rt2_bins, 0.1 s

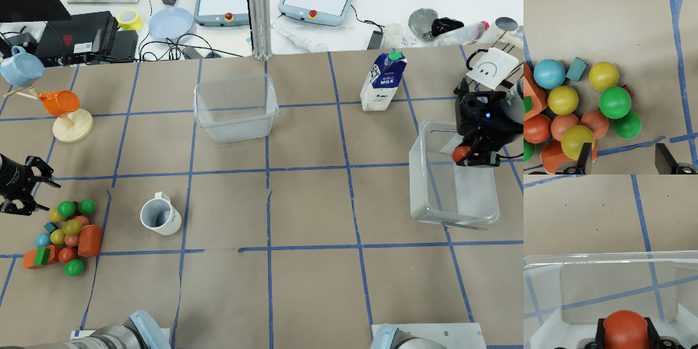R 479 -456 193, 0 2 -100, 98 -21 0, 35. L 433 551 141, 1 -2 -100, 98 -20 1, 58. Camera 176 -21 795, 41 4 -91, -2 -100 -5

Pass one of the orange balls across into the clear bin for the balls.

0 128 127 128 128 128 128 255 128 128 127 128 127 127 85
